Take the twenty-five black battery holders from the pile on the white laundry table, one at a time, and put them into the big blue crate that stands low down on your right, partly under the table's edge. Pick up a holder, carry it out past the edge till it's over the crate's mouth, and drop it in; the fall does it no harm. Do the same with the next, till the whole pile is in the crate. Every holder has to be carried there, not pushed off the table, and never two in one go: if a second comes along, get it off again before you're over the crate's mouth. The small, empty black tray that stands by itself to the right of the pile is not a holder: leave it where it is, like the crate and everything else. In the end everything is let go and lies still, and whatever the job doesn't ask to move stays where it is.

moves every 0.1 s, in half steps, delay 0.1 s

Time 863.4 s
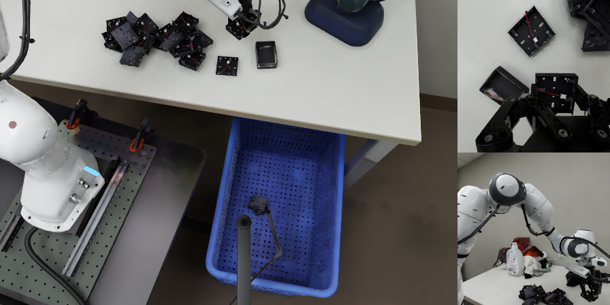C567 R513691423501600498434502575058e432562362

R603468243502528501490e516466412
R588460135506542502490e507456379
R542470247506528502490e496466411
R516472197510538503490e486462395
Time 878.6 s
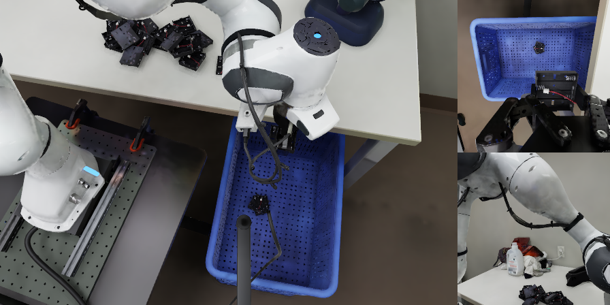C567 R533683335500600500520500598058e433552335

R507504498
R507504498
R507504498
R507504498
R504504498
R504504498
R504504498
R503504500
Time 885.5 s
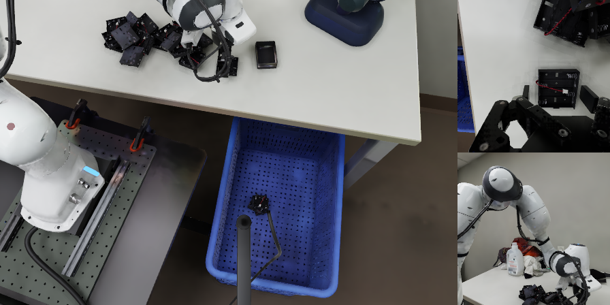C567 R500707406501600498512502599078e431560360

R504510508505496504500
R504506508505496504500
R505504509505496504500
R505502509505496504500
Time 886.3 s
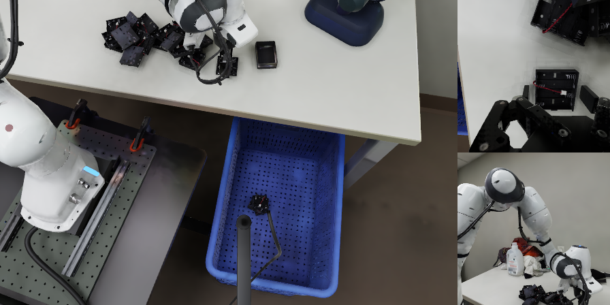C567 R501708408500600500510500599078e432561360

hold
hold
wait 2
R498500499500500500460
R498498499500500500460
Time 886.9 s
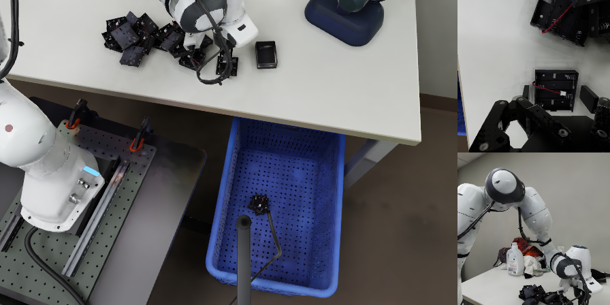C567 R500709408500600500510500600076e433561360

R498498499500500500460
R498498499500500500460
R498498499500500500460
R498498499500500500460
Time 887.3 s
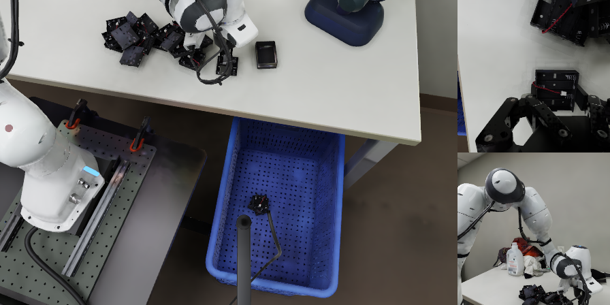C567 R500709408500600500510500600058e433561360

R498452499500500500460
R498408499
R498390499
R497386495
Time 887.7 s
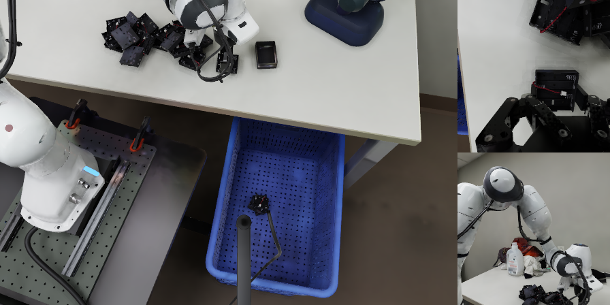C567 R501704408499600500509500600058e431559359

R494420492
R490454490
R489482488496504499490
R489496488494504498490
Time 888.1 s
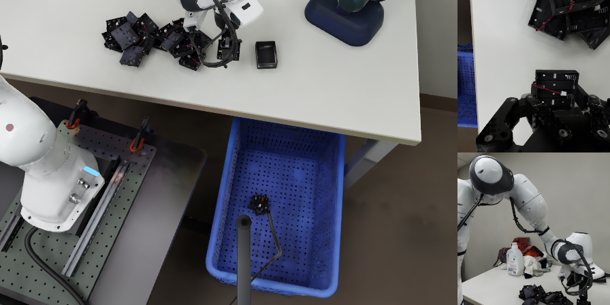C567 R501692409499600502508498600058e427555353

R490498487494504498490
R493498489495504496490
R494496492
R495494496
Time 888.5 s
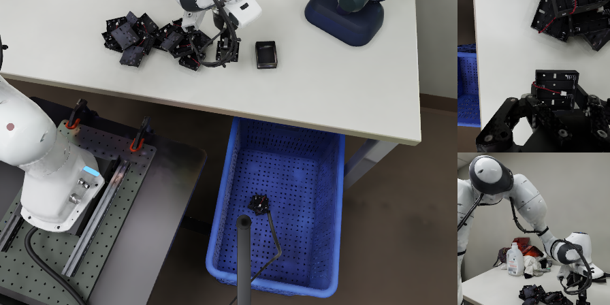C567 R501693408499600500509500600058e427554353

R497494497
R498494499
hold
hold
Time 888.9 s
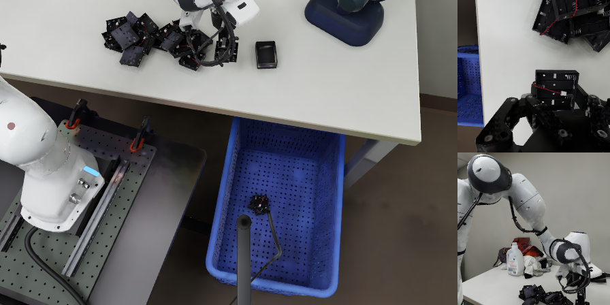C567 R500692407500600499510501600058e426554352

hold
R503502503
R503504503
R503502503
R503504503
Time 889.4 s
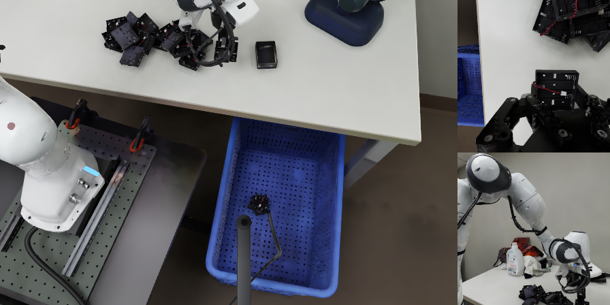C567 R500692407500600500510500600058e425554352

R503504503
R502504501
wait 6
R505502497e504502501
R517500486500496500490e507502498
R534496465500492500490e511502493
R555492439499486502490e514500486
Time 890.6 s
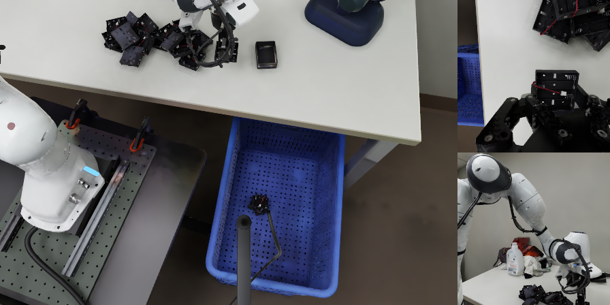C567 R500692407501600500510500600058e426554352

R575488412499482502490e519500480
R587484391500478503490e523500475
R593480374500474503490e524500471
R590476362500472503490e522498467
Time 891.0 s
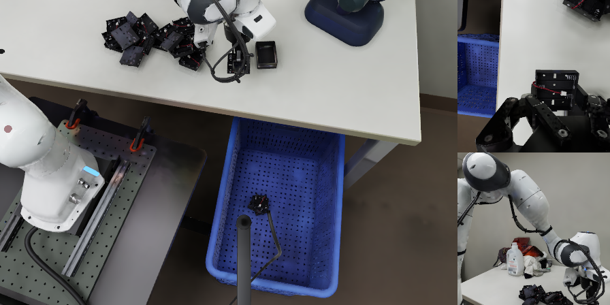C567 R511691394502600499502501600058e428554349

R584474354501470506490e521498465
R575472349502468507490e519498464
R566470347502468507490e518498463
R558470348505468507490e516498461
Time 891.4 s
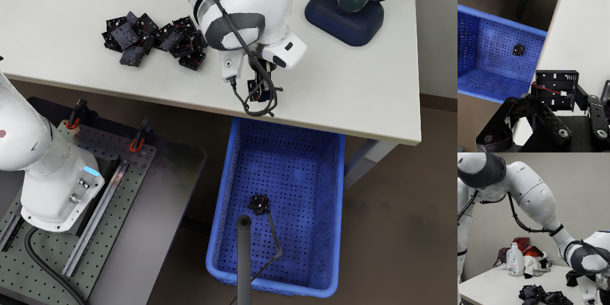C567 R524689371503600498488503599058e431554344

R548470353505470507490e513498462
R538470366505472507490e511496462
R529470379505474507490e507496467
R520472400506476505490e503496471
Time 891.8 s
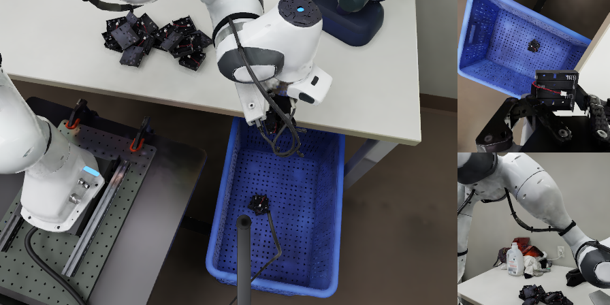C567 R532687347502600497475503597058e434553339

R513474425506480505490e501496477
R507478454506486505490e498496483
R502482481506490505490e497496487
R500484500507494504490
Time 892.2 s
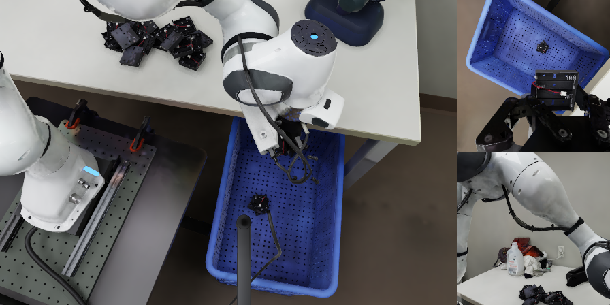C567 R534685334501600497468503595058e435553336

R499486507507496504490
R499486507507496504490
R499486507506496502490
R499486507506496502490
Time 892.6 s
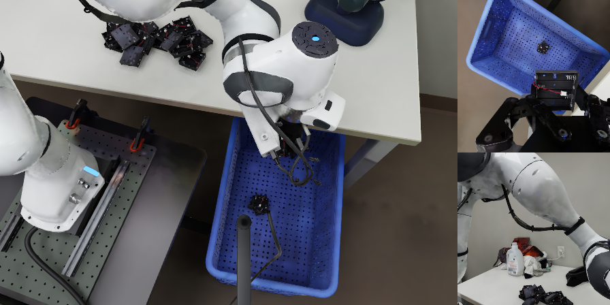C567 R534685333501600498466503594058e435553336

R498486506506498502490
R497488503
R499492502
hold
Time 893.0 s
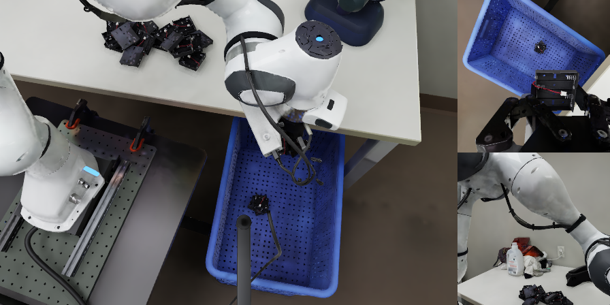C567 R534683334500600500465500594058e435553335

hold
hold
hold
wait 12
R501500498500500500520
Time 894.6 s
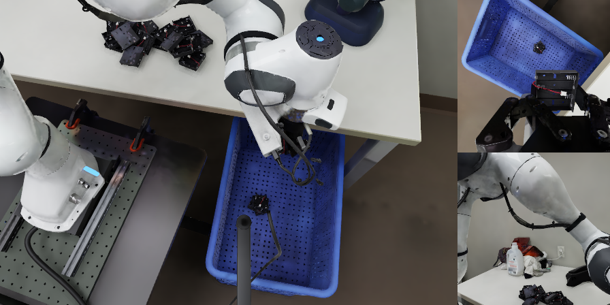C567 R534683334500600500465500594058e434553335

R501498498500500500520
R501498498500500500520
R501498498500500500512
hold
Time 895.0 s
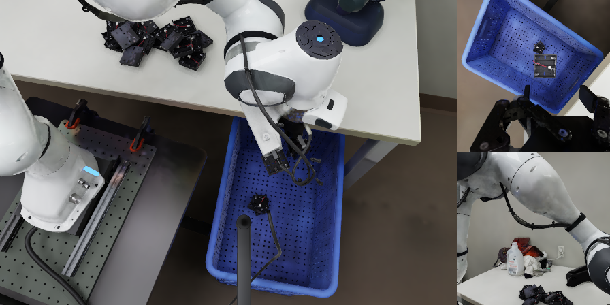C567 R534683334500600500465500594077e434553335

hold
hold
hold
hold
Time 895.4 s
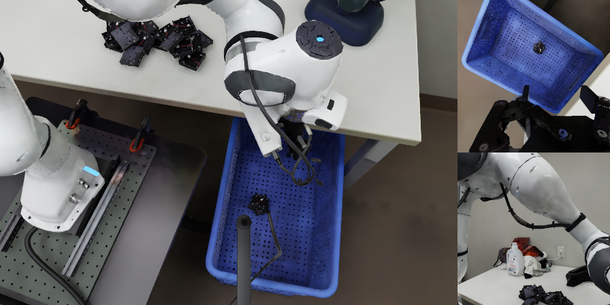C567 R534683334500600500465500594079e434553335

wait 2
R495498522497492500500e495498503
R475500575494468501500e484494510
R441500651489432501500e465488520
R393500731483392502500e442480527
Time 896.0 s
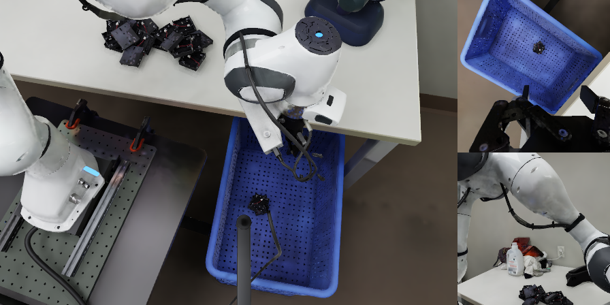C567 R533683338500600499459501591079e434553336

R403496690486412501500e446480518
R363490714484390497500e430474510
R325484719481366492500e416470498
R357482662485392493500e429474488
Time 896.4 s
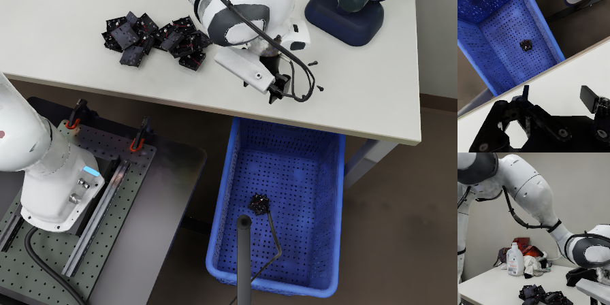C567 R519684372501599490419507559079e427551341

R315480684486374489500e419472482
R290476677486358486500e416472470
R335480625489386488500e435478469
R307478624489382485500e432478463
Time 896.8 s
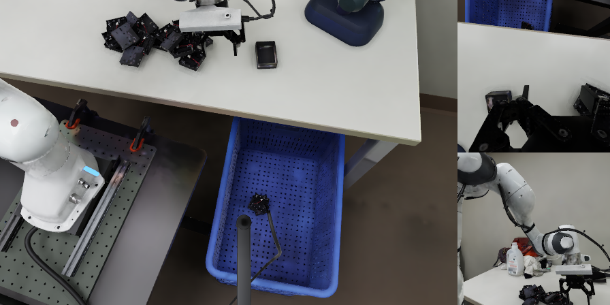C567 R492683401513598484401513498079e417548343

R312476602490382484500e437480456
R320476587491384482500e443482453
R355480560493410486500e455486458
R416484527498444490500e471490463
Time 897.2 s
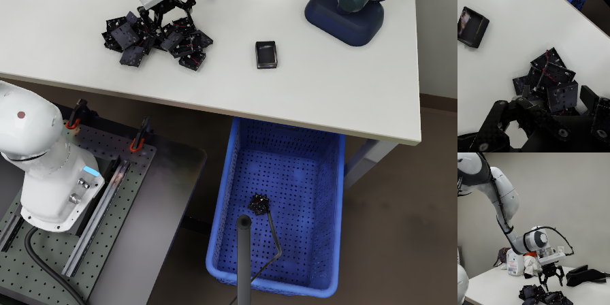C567 R465681419528595489418517445079e409546341

R466486506501470496500
R495490496504484498500
R500492497504490498500
R497494497504492498500
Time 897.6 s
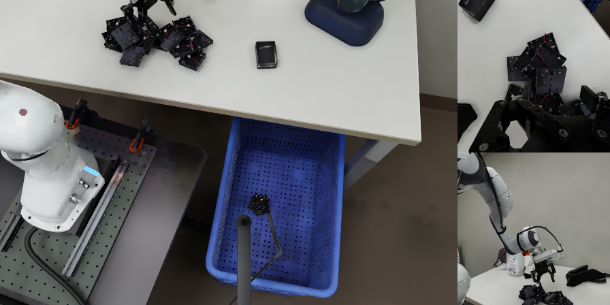C567 R458680421532594491428518433079e407545338

R497494497504492498500
R495494496503494500500
R497494497
R498496499
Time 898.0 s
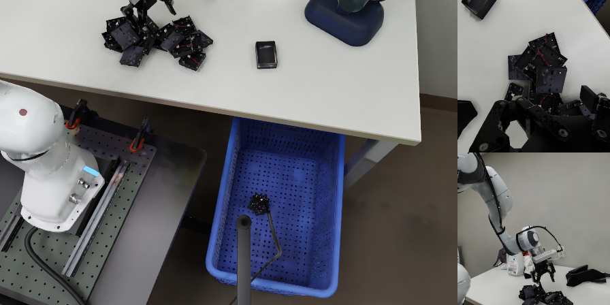C567 R457679421532594493430519431079e406545337

hold
hold
hold
hold
